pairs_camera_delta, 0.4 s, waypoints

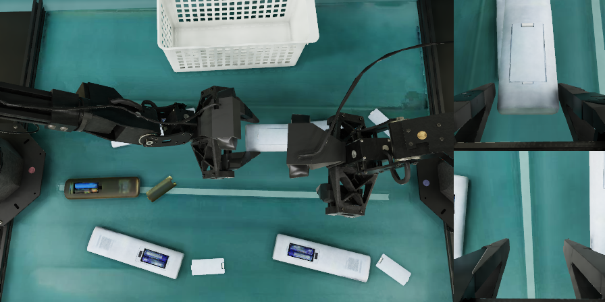R 157 40 684, -27 24 93, 8 -96 28, 39. L 47 -25 731, 81 6 58, 3 99 -14, 49. Camera 809, 0 -26 -96

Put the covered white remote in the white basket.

R: position x=+3 y=+2 z=+2 rotation rx=+0.0 ry=+0.6 rz=-0.8 grip=+1 | L: position x=-22 y=-62 z=-26 rotation rx=-0.1 ry=-2.4 rz=-2.2 grip=-16
